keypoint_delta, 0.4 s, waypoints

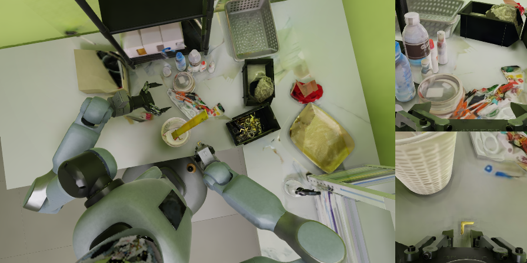R 15 1038 -3, -20 92 35, 87 0 49, 22. L -123 924 213, 75 59 31, 40 -2 -92, 103. Camera 1052, 1 100 6, 100 -1 0

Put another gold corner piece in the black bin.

R500505500519500513481500491
